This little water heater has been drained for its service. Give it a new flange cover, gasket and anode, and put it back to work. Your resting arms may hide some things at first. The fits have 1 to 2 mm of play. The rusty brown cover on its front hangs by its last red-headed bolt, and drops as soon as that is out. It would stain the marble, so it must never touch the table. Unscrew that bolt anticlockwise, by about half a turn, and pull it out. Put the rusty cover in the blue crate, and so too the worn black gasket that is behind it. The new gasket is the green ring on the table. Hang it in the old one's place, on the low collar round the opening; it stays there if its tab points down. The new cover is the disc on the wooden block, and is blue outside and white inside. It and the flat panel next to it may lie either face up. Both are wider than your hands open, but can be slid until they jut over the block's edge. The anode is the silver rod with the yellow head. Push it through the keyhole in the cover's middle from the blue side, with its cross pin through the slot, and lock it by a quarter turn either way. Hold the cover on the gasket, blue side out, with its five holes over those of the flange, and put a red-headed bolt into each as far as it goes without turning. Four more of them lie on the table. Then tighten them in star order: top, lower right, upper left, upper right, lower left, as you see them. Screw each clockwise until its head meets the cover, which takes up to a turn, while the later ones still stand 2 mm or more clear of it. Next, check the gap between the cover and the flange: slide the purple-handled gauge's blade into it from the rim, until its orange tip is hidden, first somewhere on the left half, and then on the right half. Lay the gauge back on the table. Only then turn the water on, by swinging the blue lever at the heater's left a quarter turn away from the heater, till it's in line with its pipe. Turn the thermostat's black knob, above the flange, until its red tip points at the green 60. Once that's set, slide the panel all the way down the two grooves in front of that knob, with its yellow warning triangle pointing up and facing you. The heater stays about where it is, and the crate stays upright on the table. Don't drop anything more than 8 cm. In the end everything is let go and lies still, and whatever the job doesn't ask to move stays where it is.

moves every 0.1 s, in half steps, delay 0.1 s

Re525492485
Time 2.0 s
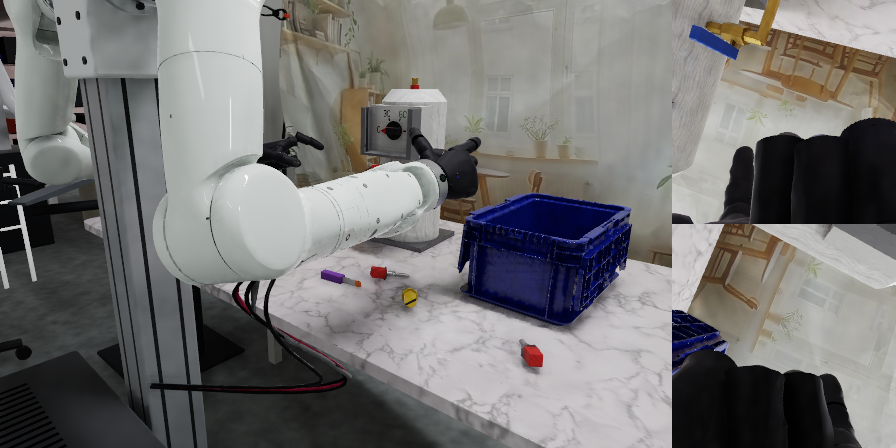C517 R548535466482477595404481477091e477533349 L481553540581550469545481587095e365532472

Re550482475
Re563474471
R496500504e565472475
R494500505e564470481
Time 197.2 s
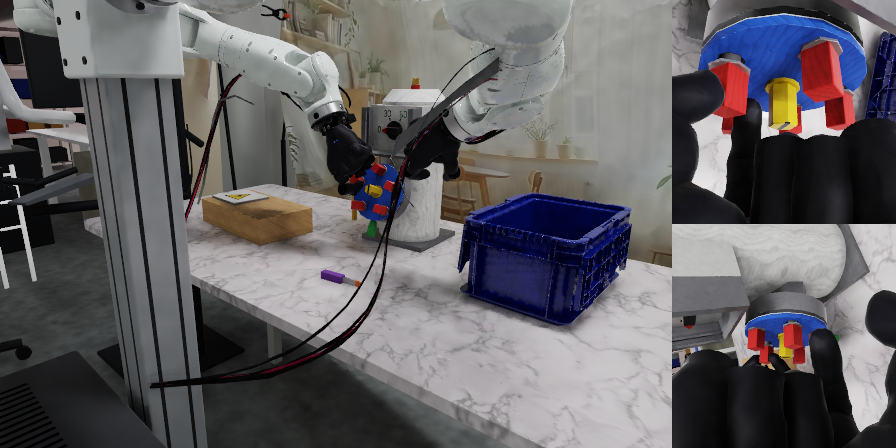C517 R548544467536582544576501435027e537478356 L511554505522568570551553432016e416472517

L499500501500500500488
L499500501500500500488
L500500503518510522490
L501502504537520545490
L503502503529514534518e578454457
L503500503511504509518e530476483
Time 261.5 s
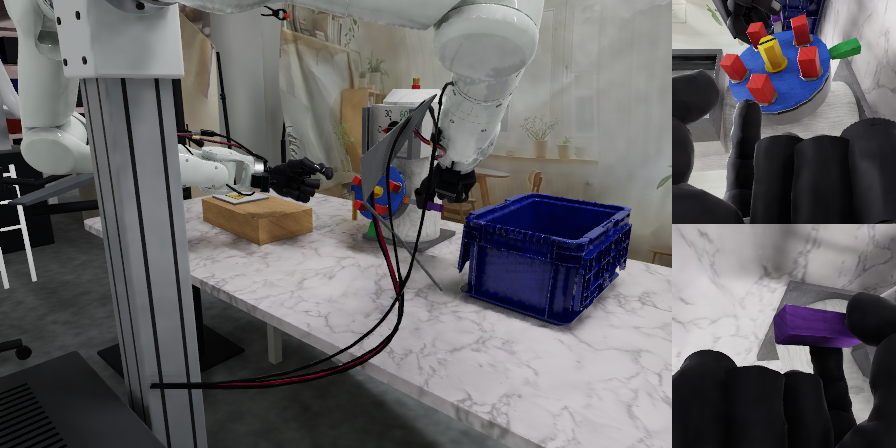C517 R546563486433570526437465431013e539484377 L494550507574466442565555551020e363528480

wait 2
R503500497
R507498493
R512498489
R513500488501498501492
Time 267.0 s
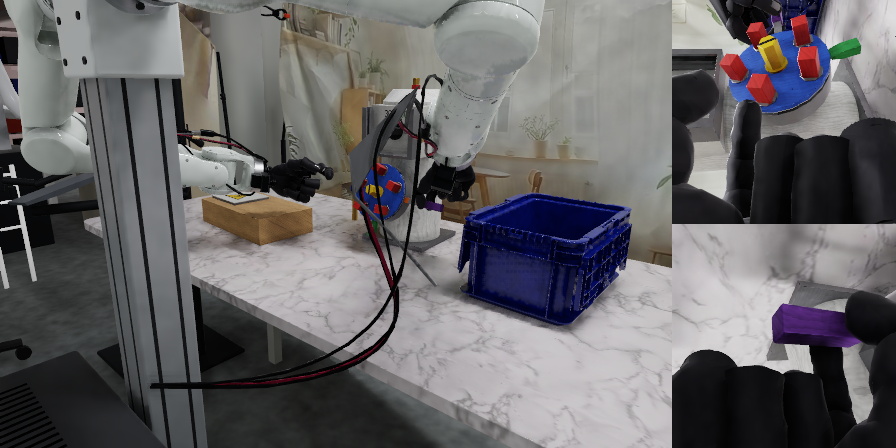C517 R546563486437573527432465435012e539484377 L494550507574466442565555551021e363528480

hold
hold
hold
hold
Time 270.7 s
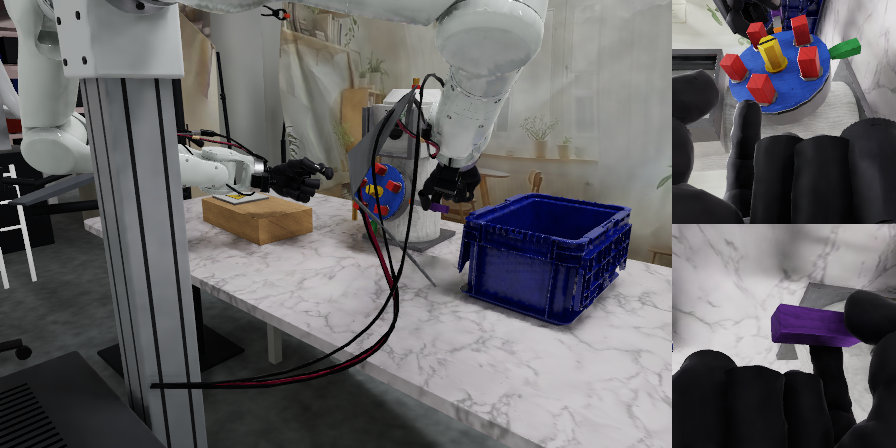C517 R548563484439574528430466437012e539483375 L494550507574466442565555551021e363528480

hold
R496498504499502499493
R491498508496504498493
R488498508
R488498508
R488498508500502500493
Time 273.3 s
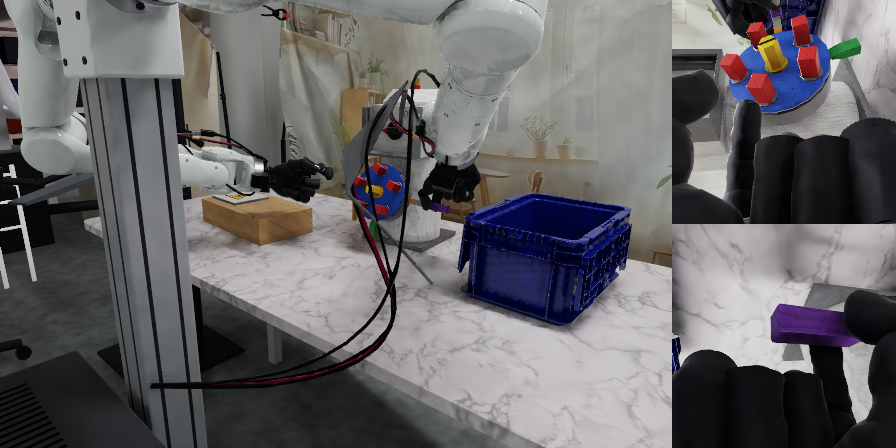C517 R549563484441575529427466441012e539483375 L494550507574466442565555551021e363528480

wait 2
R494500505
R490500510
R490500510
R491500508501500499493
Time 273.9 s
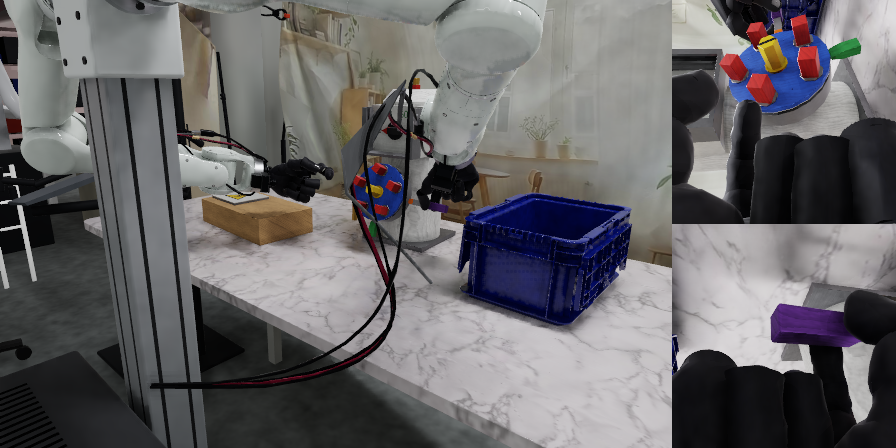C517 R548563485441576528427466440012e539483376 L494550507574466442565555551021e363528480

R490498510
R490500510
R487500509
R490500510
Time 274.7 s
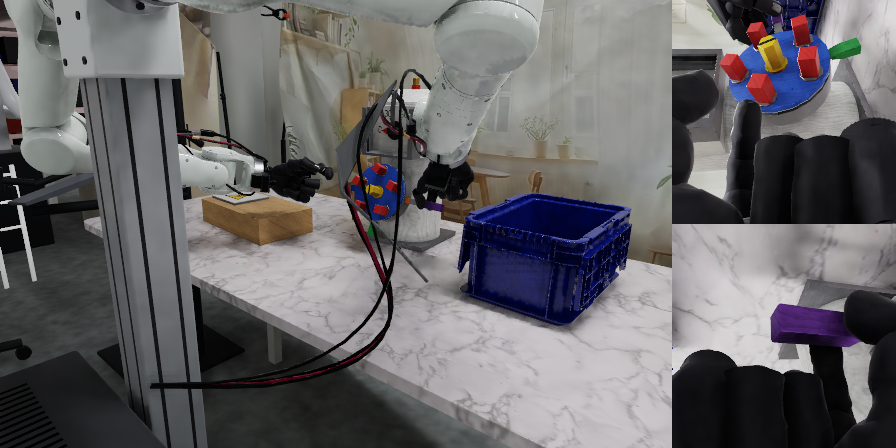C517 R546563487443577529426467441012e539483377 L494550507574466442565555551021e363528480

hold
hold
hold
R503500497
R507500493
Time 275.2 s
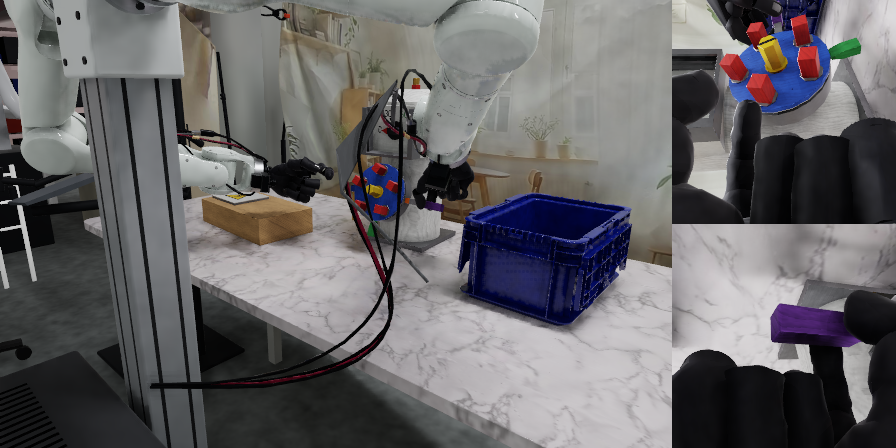C517 R546563487442576529426467441012e539483377 L494550507574466442565555551021e363528480

R512500489
R513502488500500503493
R510502490
R509502495
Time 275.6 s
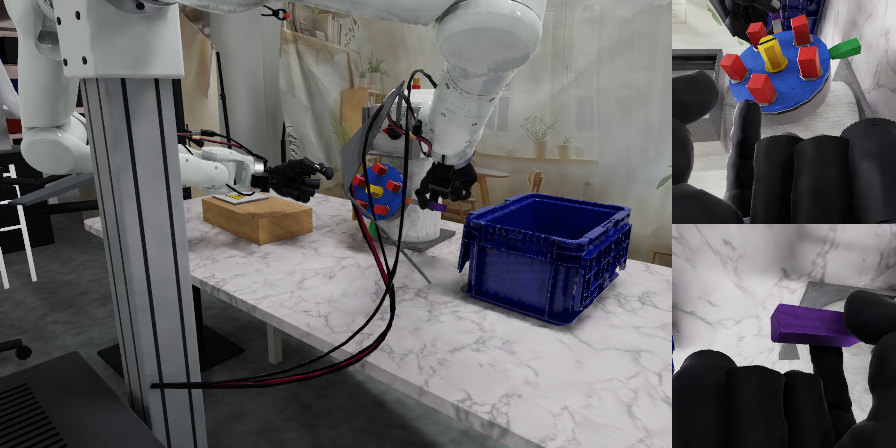C517 R548563485441576529427466440012e539483376 L494550507574466442565555551021e363528480

R503502497
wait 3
R497500500499502499493
R490498501500504497493
R484498504500504497493
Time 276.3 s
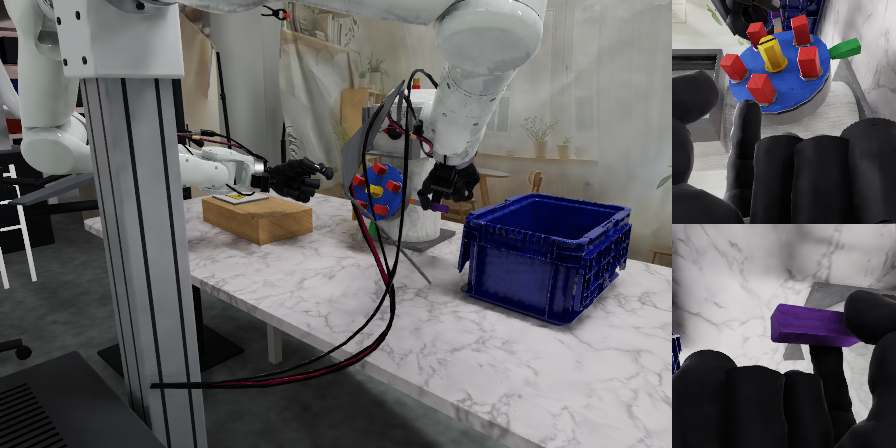C517 R548563484442576529426466442012e539483376 L494550507574466442565555551021e363528480

R484498507
R485498511
R487498512
R488498511
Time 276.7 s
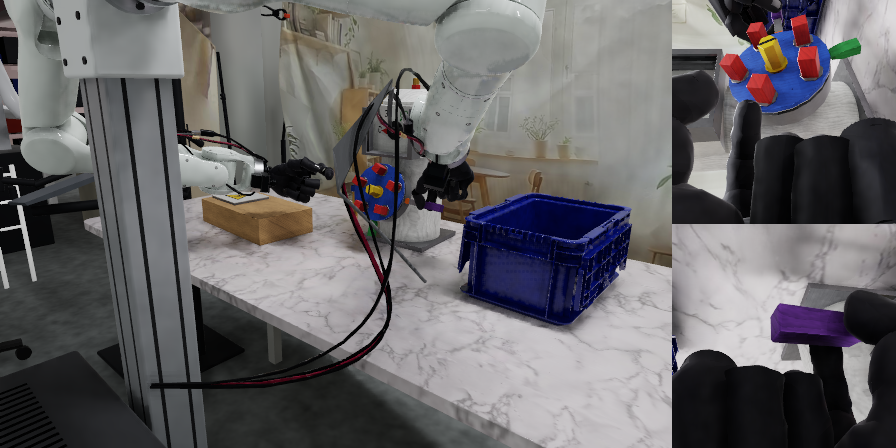C517 R546563485443577530425467443012e539483376 L494550507574466442565555551021e363528480

R488498511
R487498512
R487496512
R488496514
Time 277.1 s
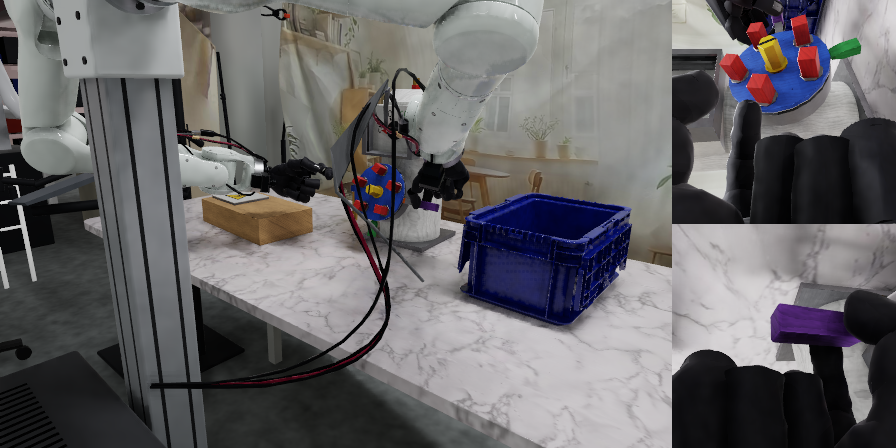C517 R544563487443577530425466443012e539483378 L494550507574466442565555551021e363528480

R490496512
R494496508
R498496504
R498498504
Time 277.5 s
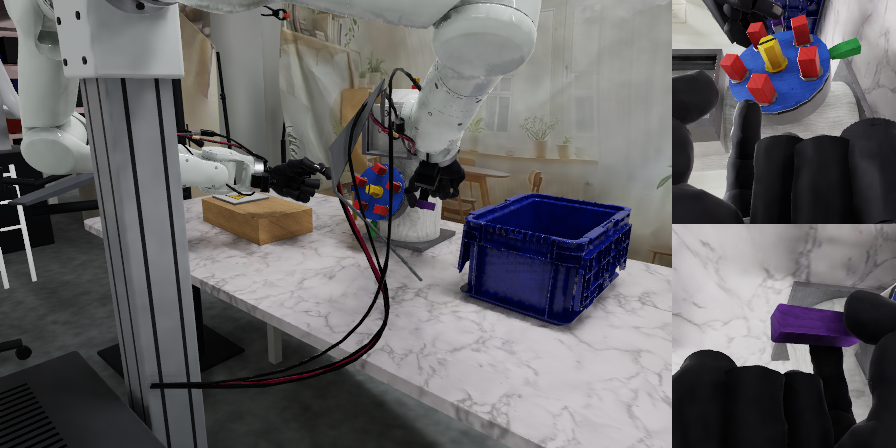C517 R542563488443577530425466443012e539484379 L494550507574466442565555551021e363528480

R498498504
hold
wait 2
R513500488 L501504507528508498505
R528500477 L502506517555516498505
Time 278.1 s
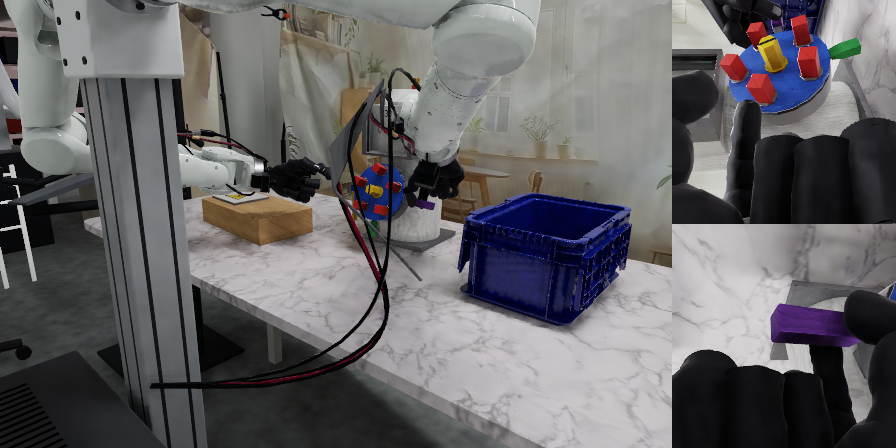C517 R542562489443576530425467442012e539484378 L494550507573468440566553553022e363528481

R538504467 L503508527567520498507
R537506466 L505508528568520497506
R523506475 L506508527567520498508
R509504489 L506508527567518498506
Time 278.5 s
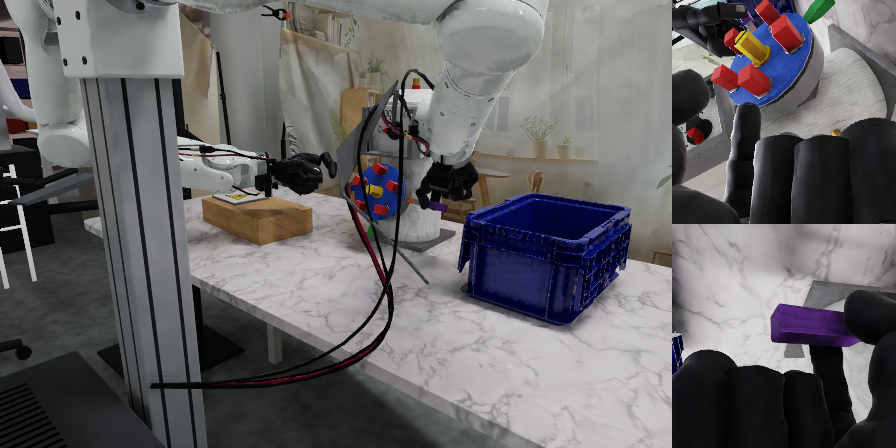C517 R549562484443576531425467442012e539483374 L494552511563499422575524561029e367526488

R470526471504488496493 L506504527567520498507
R440548447510478490493 L505506526565520497505
R419576436510474490493 L505504528567520495500
R415580450513474491493 L505506526565520497500
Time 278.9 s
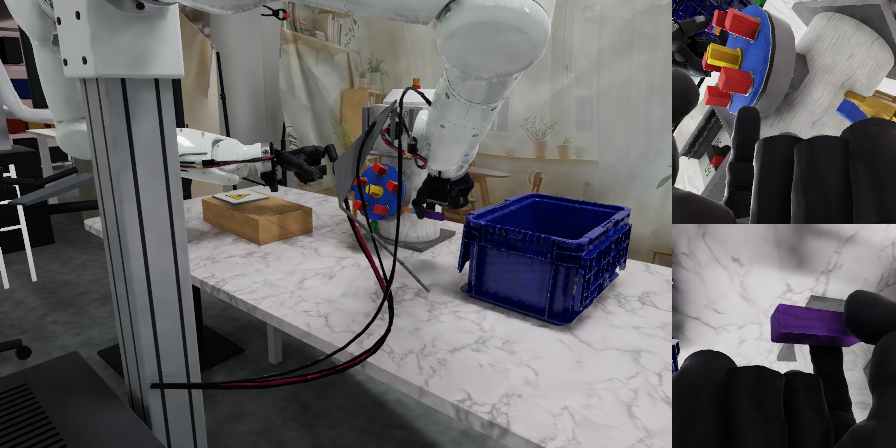C517 R543567478445578530429476434012e539485370 L495554515552537423584494553035e372522495

R419588472519476488493 L506502527565518497500
R424596486520480487493 L505502526568520497500
R445584491513486491493 L503502524568520497500
R471568489504492496493 L505502526567520495500
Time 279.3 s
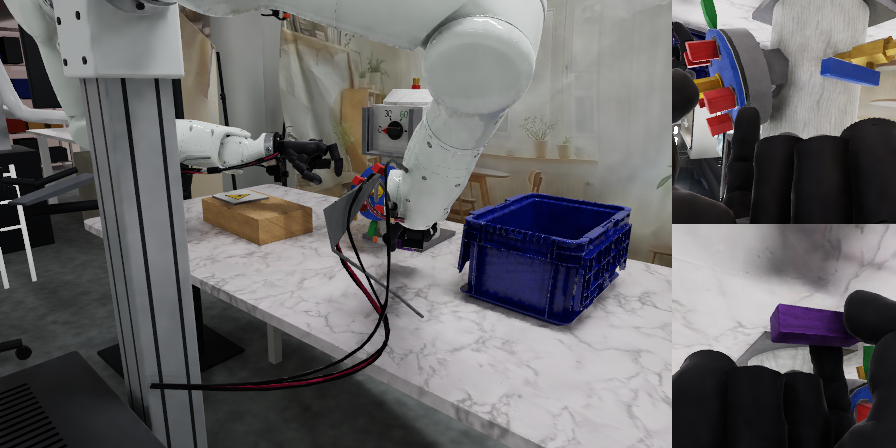C517 R528582475448578534439493421012e536493370 L496555520543570443590470531035e376519500

R493552493 L506504524567520495500
R495546494e486532508 L506504524568520497500
R499530493497500500519e490520501 L505504523568520497500
R500514494499502501519 L505502520567522495500
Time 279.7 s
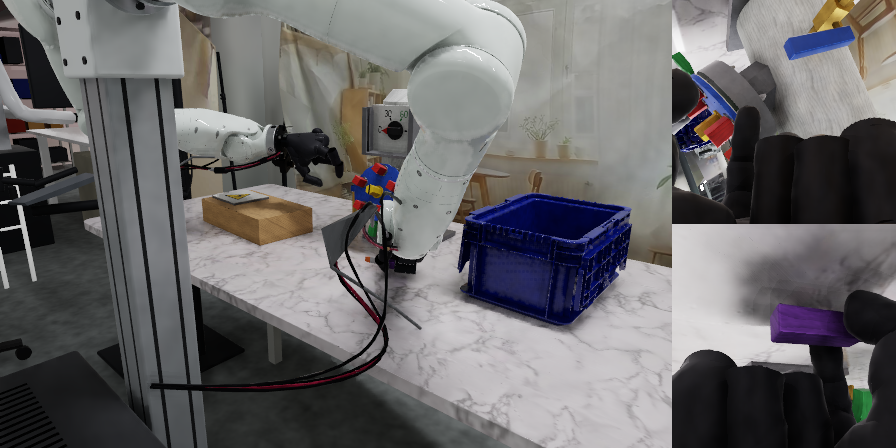C517 R526591474449579534441496420012e533499373 L496557525539589478592460500035e378514505

R500504497499500501512 L505502520565522497500
R500504497 L505502520567520498500
L505502520565520497500
L505504517565522497500
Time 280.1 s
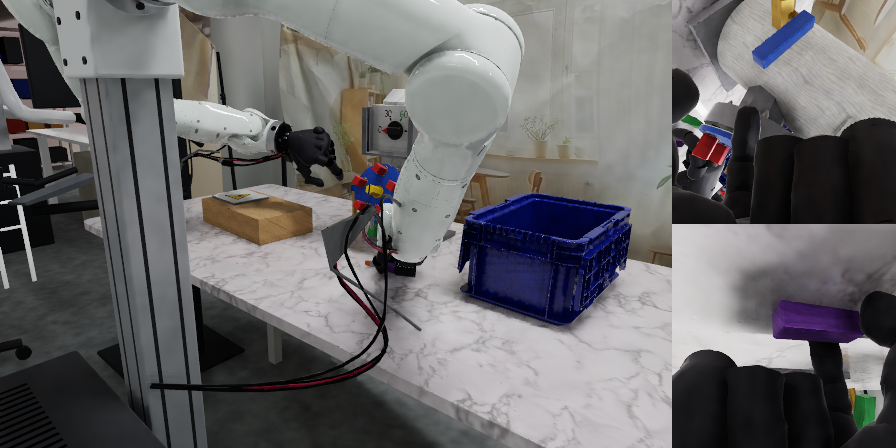C517 R526592474448579534441495420023e533500372 L497558530540590517589467468035e378510509

R500482497 L505506517568522497500
R500462497 L505504517567522495500
R499448501 L504504516565520497500
R498444504 L504506519567520498500
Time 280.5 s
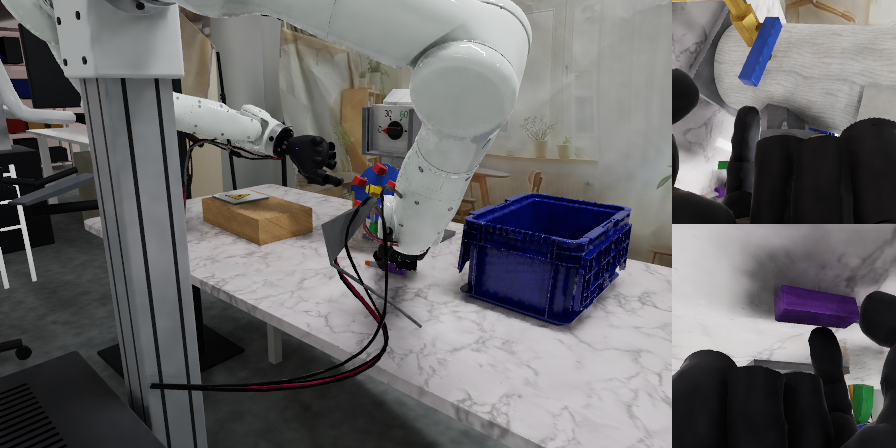C517 R526588473448579533440494420023e534498371 L498559534547572551581487443035e378506511

R498464504 L503502506537512498500
R500484503 L501500499510504499500
hold
hold
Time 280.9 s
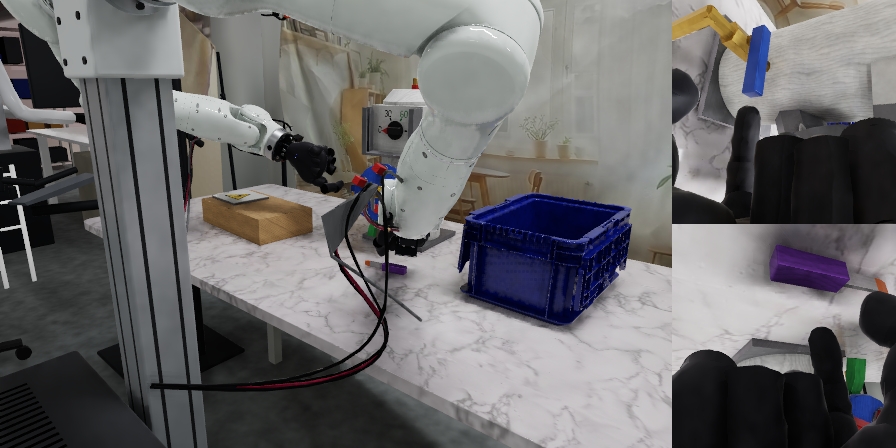C517 R526583474448579533441495420023e535494368 L498560536552559562577500436035e378505512

hold
R483470488506478483500 L527492497
R468442475514454468500 L555486492
R467438476515452467500 L562492496
R472448482511458471500 L552504506
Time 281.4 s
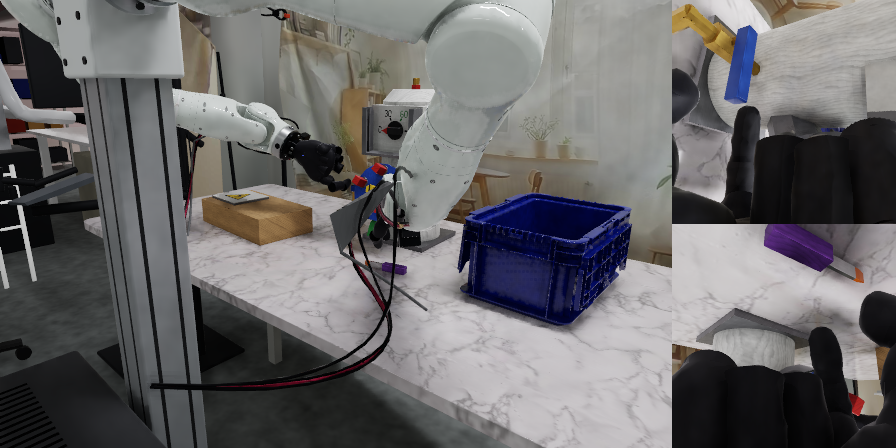C517 R522576471454584528458508409023e537490365 L505559535552558563577501436036e382505512

R478450494505456468500 L528516518
R486448502503454462500 L515516522
R492446515499450455500 L491512525
R495446521496448449500 L475506526
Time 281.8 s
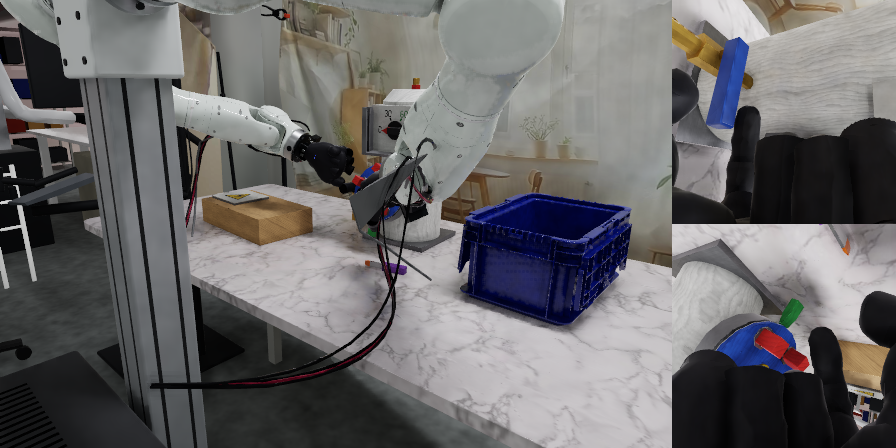C517 R518566470470594518494517402023e538482364 L510561538552558562577500436036e389506512

R499442531495446445500 L466504531
R500444535491446443500 L466506534
R504446537492448445500 L473506536
R503450535493450446500e505466547 L479504539
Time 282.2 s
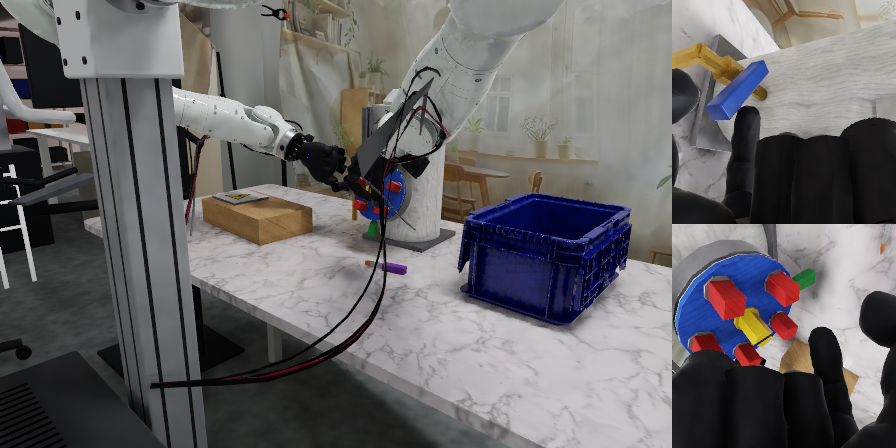C517 R518556475504600507536505407023e541473370 L504561544552558562576500435036e387505513

R506454533492454447500e503468547 L486500543
R503450538493456446500 L493498545
R504450540495456445500 L503498544
R504452537496456446500 L510498543
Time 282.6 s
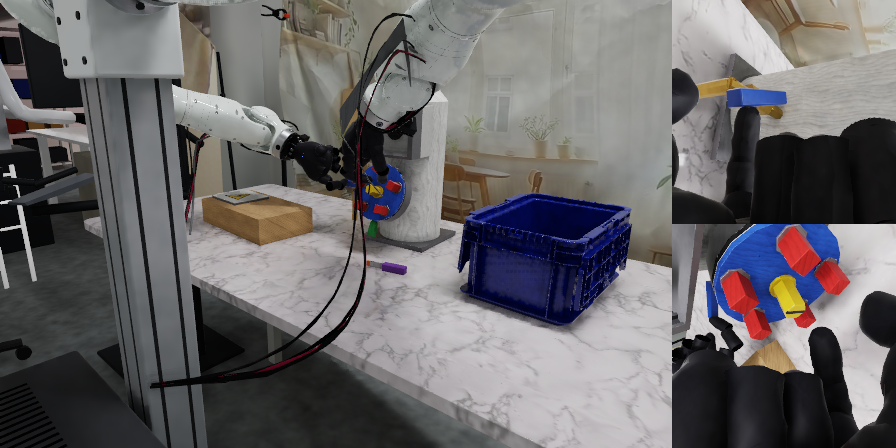C517 R520547482540591509562480424023e541466381 L502562552552559562577501436036e389504513

R507456534496460446500 L509498527
R507456534498462445500 L504498510
R507458534500464445500
R509458533502466446500
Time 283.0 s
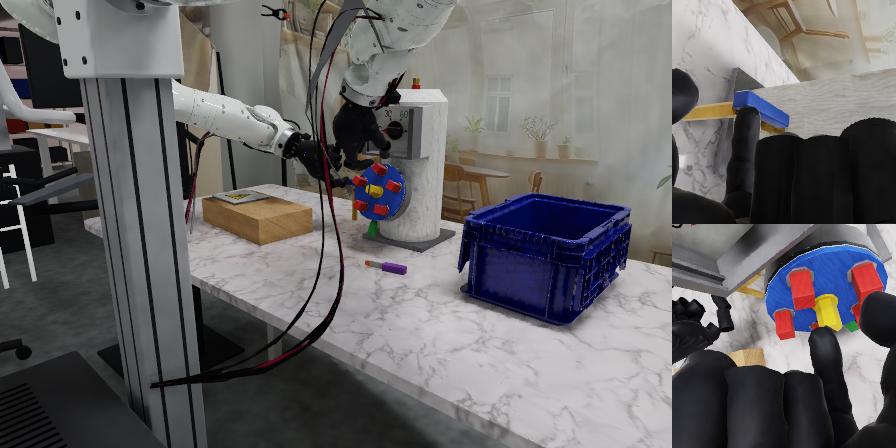C517 R521538489568569523567452444023e539456391 L502561556552558563577501436036e393504513

R510458534502466443500
R511458536503466442500
R511458536503466442500
R513458534502466441500
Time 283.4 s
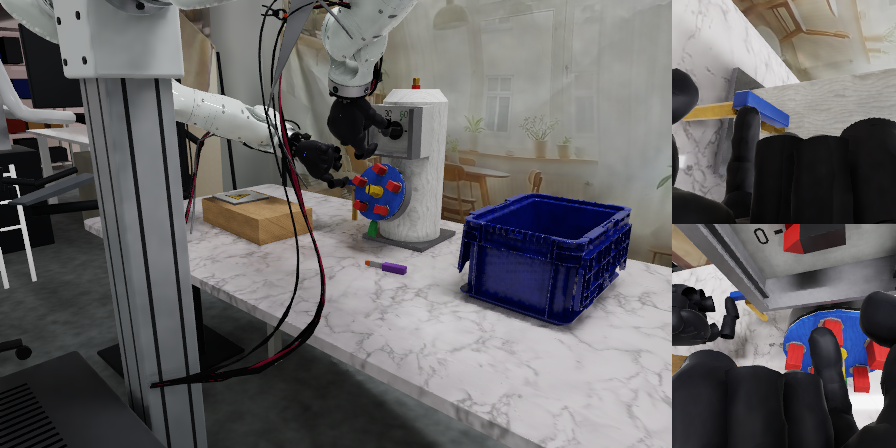C517 R524529497582537544555428457023e534447400 L502561556552558563577501436036e393504513

R508476517500480465500
R504494502499494490500
R503502497
hold
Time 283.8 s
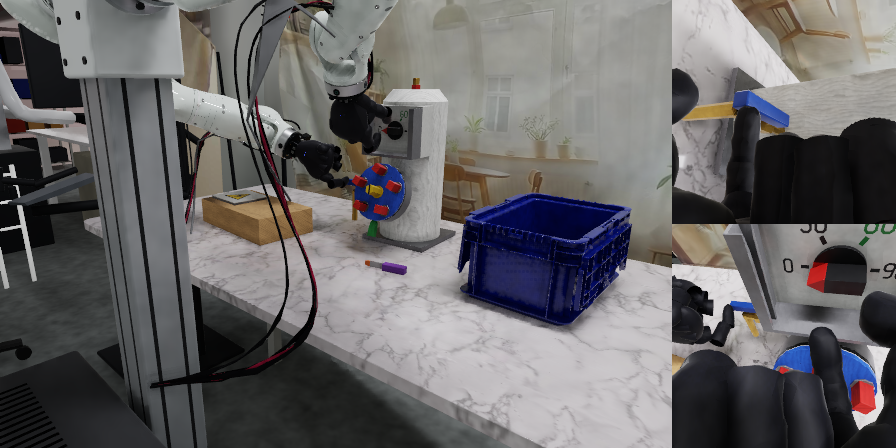C517 R525525500582520554544418463023e531442404 L502561556552558563577501436036e392503514

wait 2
R511512517 L485486484497498500500
R520520536 L470474468
R526520539 L447480476488484505500
R526514533 L435494489477468511500
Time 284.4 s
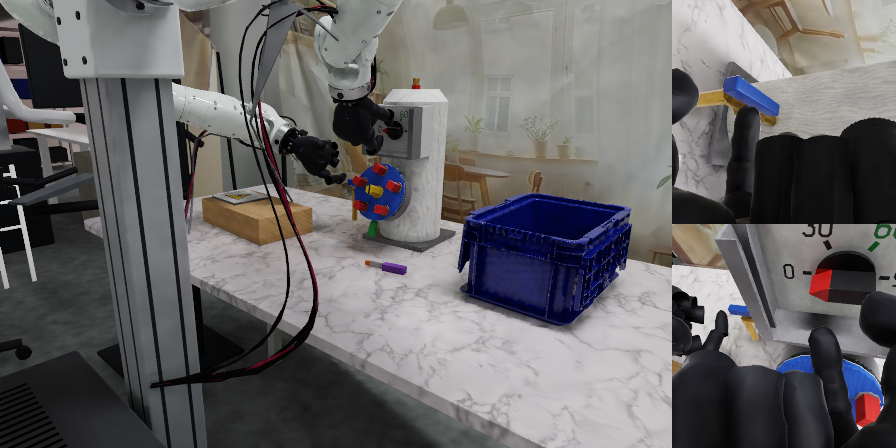C517 R527527505582520554544418463023e530443407 L499558553549560563579499439036e385503514

R523508528 L427502497468458513500
R523504525 L424504500466452513500
R514502515 L421506503466450513495
R507502504 L422506502464450514495
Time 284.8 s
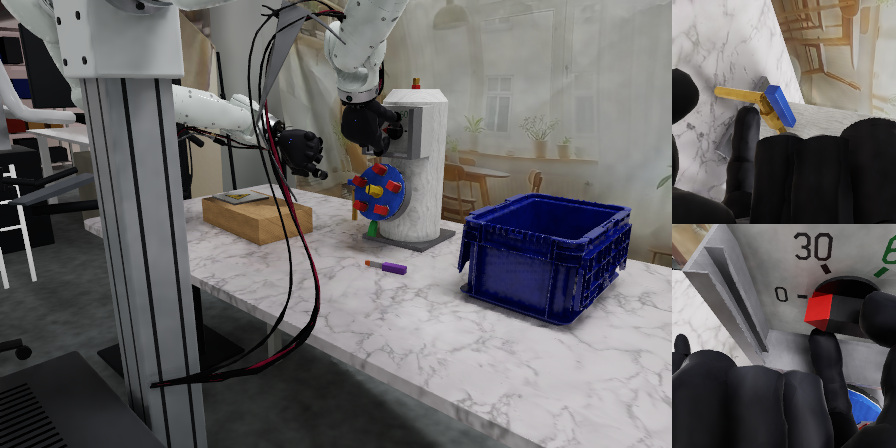C517 R531528510582520554544418463023e529445410 L485558553524578559595495468036e371502512

R500504500500500500475 L423506503464450514500
R500504500500500500475 L425504504466452513500
R500502500500500500493 L422504504466452513495
R500502500500500500493 L423502506465450516495
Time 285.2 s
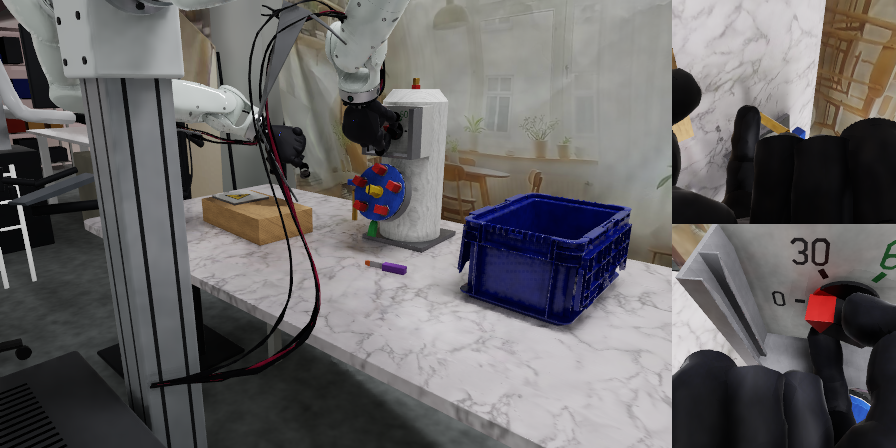C517 R531528510582519554544418463012e529445411 L470560554497592539600501506033e362500509

R500502500500500500493 L425502507465450516500
L428502507466450513500
R500504500516500520493 L425502510466450513495
R499504501535500541493 L425502510467450514495
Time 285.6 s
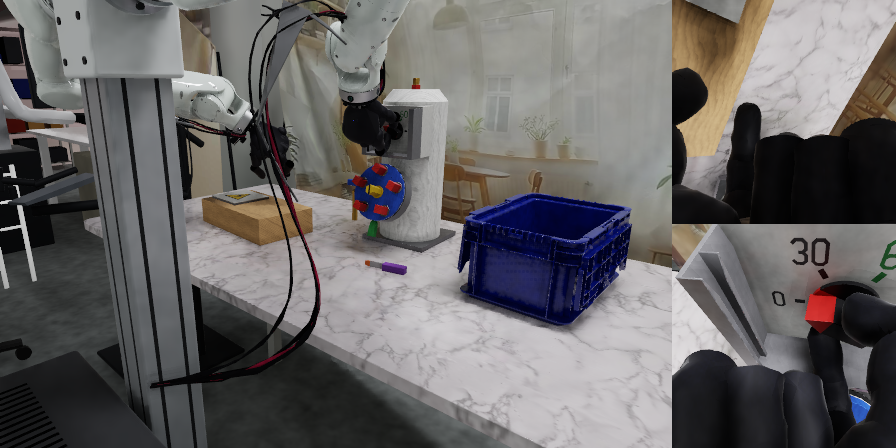C517 R531528510581520554546420461012e530446409 L455561555478597508590517539027e357498508

R499504501542500551493 L426502512467450514500e485496492
R499504501542502551493 L426502512466448513500e486498494
R499504501542502551493 L456500511481468506500
R499504501541502550493 L484498509497492503500
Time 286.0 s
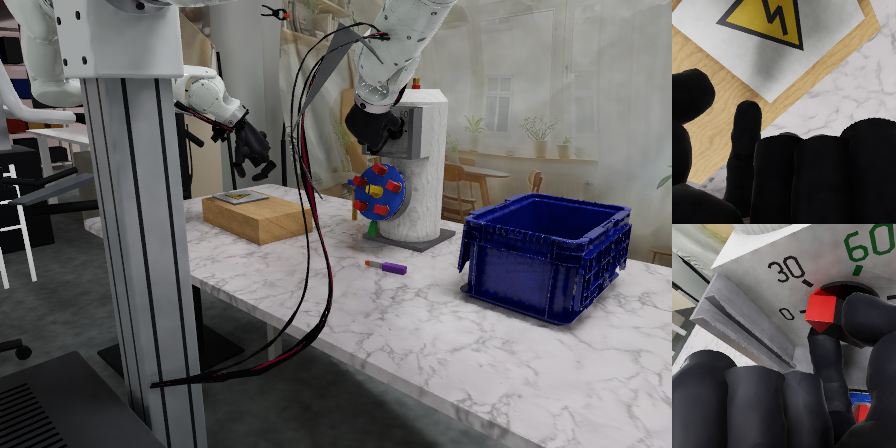C517 R531528511572530562568454443012e537456396 L441561556471593476570537561023e354497507

R499504501541500550493
R500504500542500551493
R500502500542500551493
R500502500542502551493
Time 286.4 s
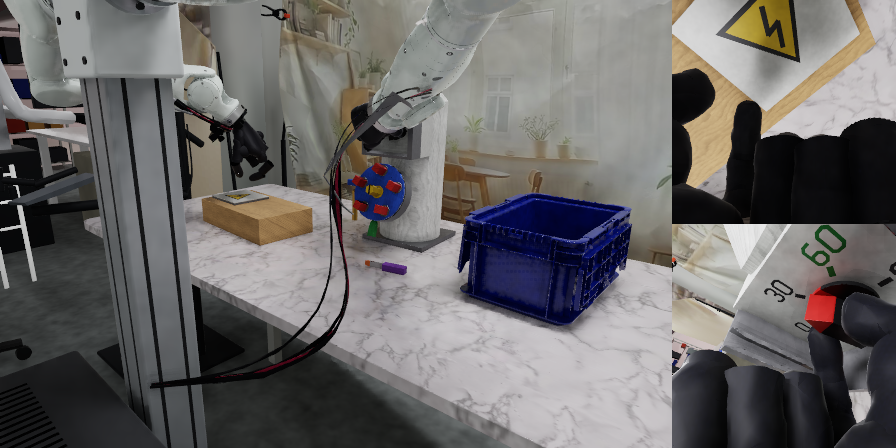C517 R531529511560534572577499436012e540469388 L440561556471592475569538562023e354497507

R500502500541502550493e492582488
R500502500541500550493e486586497
R500502500542500551493
R500502500544500550493
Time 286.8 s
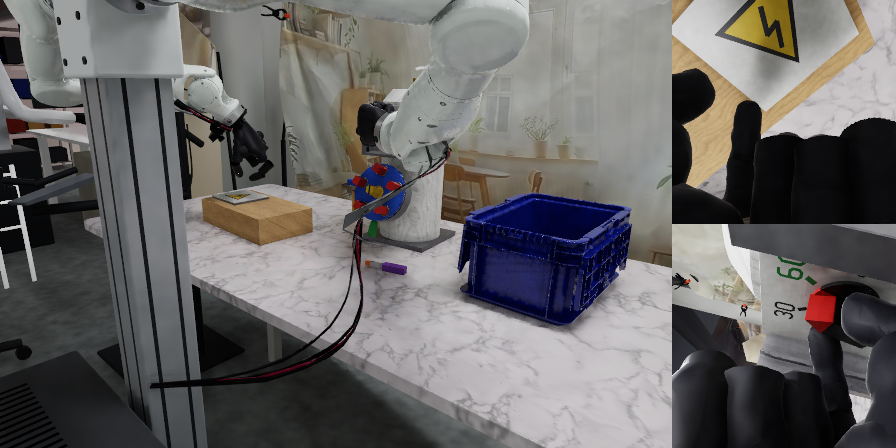C517 R530528511549531582569544442011e539483386 L440561556471592475569538562023e354497507

R500502500524502529493
R501504499507502507493e490528495
Re496514493
hold
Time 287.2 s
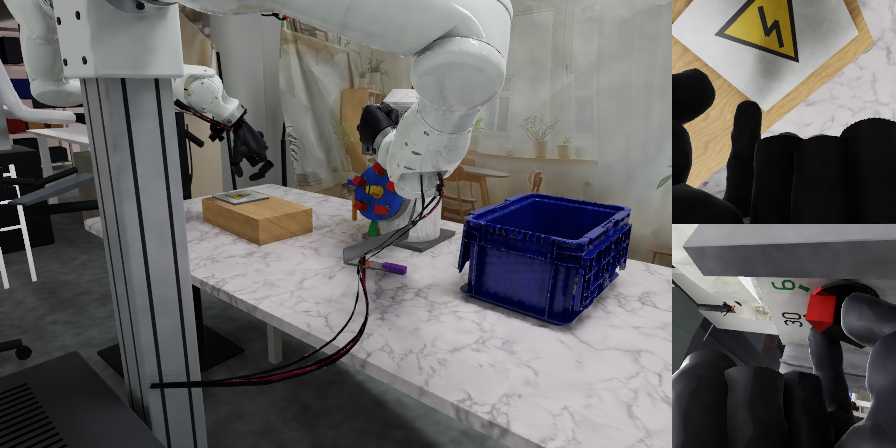C517 R530528511544526586559563450011e536492388 L440561556471592475569538562023e354497507

hold
hold
R500502500500500500519 L503514527
R500502500500500500519 L508526555
R500502500500500500512 L515534566
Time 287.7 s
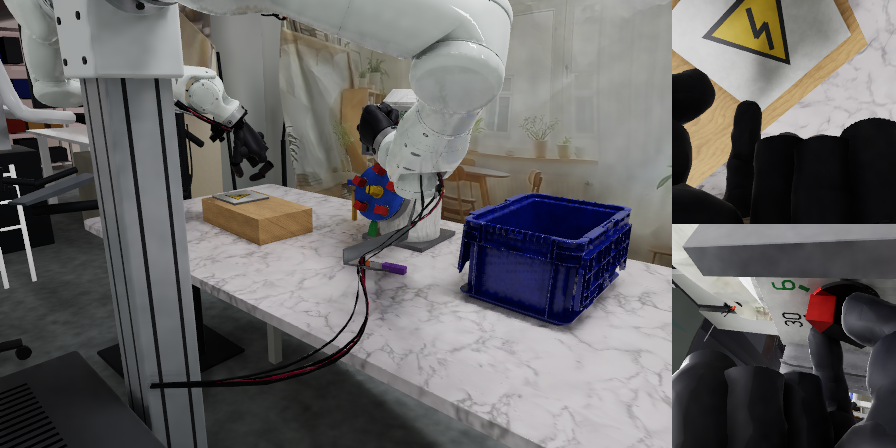C517 R530528511544526586559563450016e535493388 L440563560471593476569538561023e356498508

Re493522487 L518532566
Re491526484 L515532557
R506498500 L512532549
R485498478 L509536524
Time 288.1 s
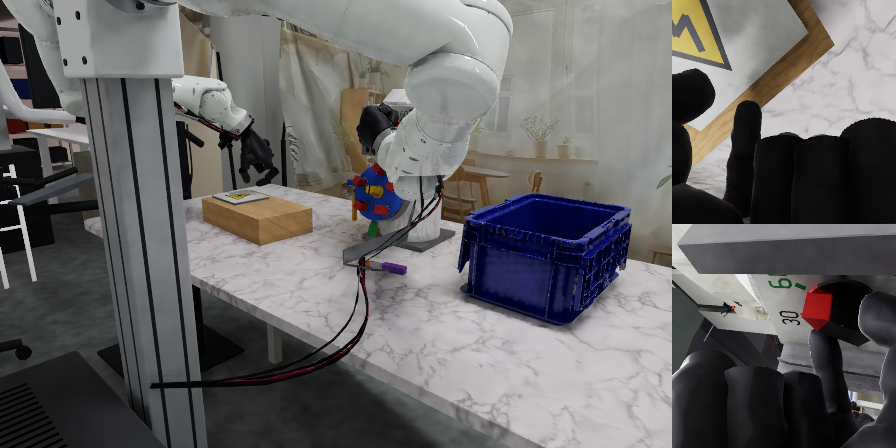C517 R530529511544526586559564450022e534496385 L442569573471593476569538562023e366503510

R466498458 L507540507
R469500441498504504500e498516431 L503528497
R481498436500508508500e493520422 L502512496
R514494424498516513500 L491502487
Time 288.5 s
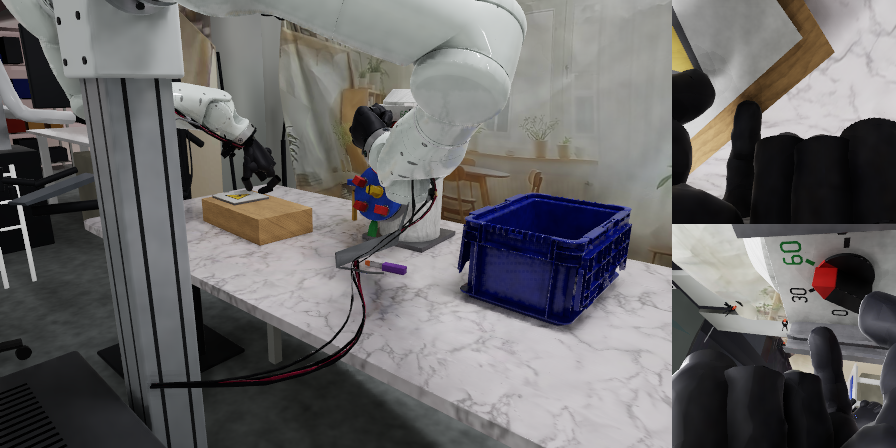C517 R526529502546527585557564448023e535496377 L443575575471593475569538562023e370504510

R533490418498520513500 L481502477
R558492419498524507500 L470502473
R569494425500522500500e486496426 L467504471
R590496432500522492500e484498436 L466506469
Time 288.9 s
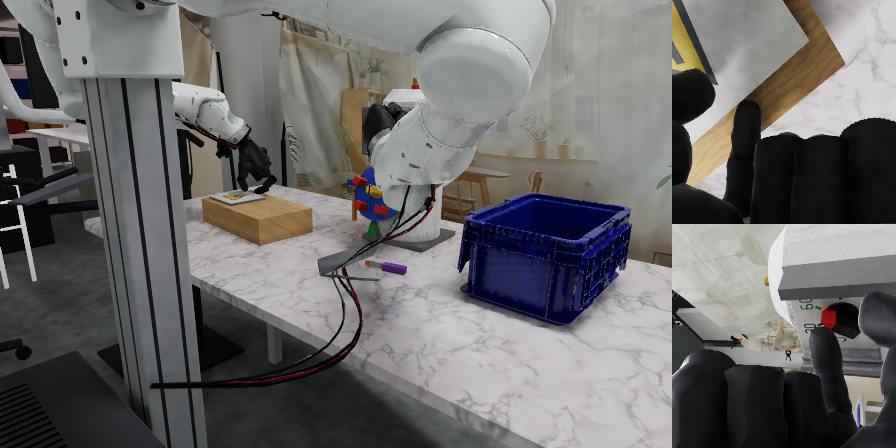C517 R535528486556532576543567440023e534494362 L439574571472593476569537562023e364503509

R604500436500524489500 L466506469
R611502440499524487500 L467506471
R608504443498522486500 L466506469
R565502467499514490500 L478504479
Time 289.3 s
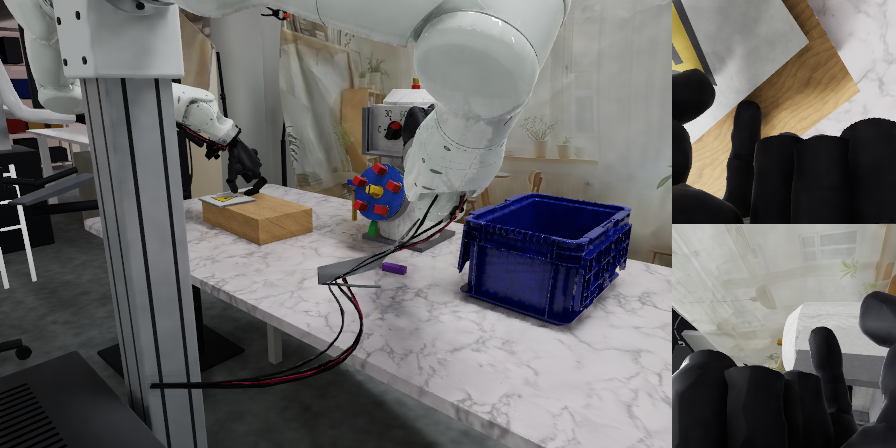C517 R555528473569528566537565434023e533492353 L433575566472593476569537562023e357501507

R523500489497504494500e491510487 L490504490
Re490514490 L503492500
L508482506
L508464506496496496500
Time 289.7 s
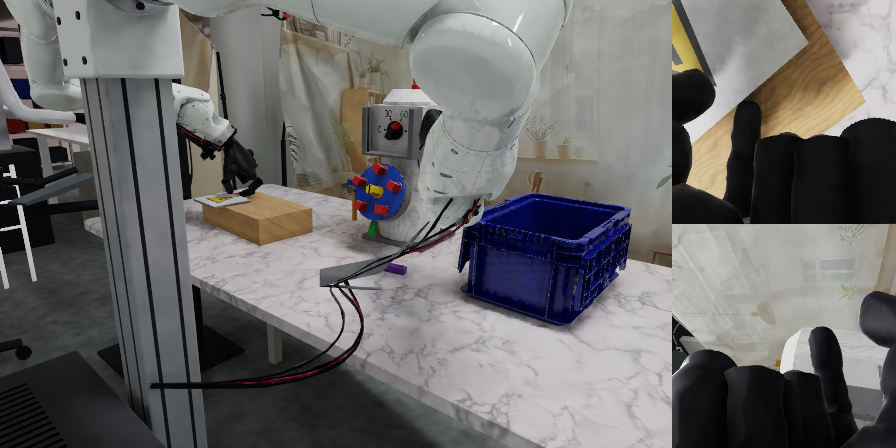C517 R561529470573527563535564432023e532492351 L431574565471592475569538562023e354499506

L507454504493490493500
L494464505482476484500
L491478505471464475500
Re490514493 L479492506467456473500
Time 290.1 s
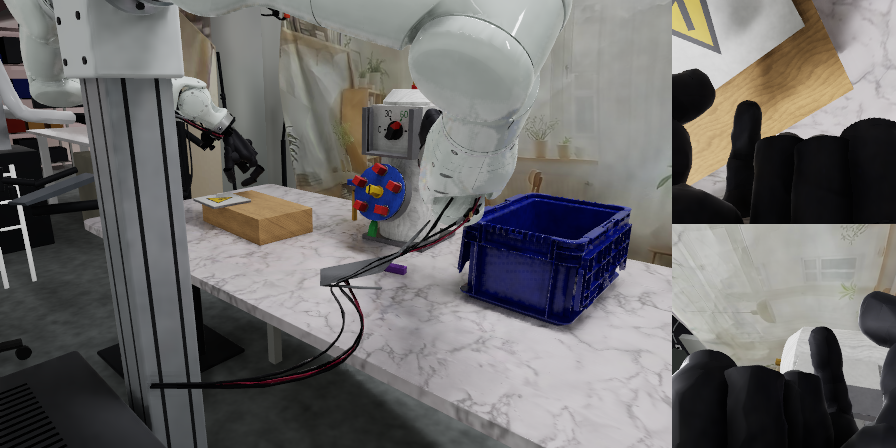C517 R561529471573527563536564432023e531493351 L433567565483591463565538565023e353497506

Re489516491 L477494505466456472500
L472496499464456473500
L470496498464456473500
L465498492461454473500
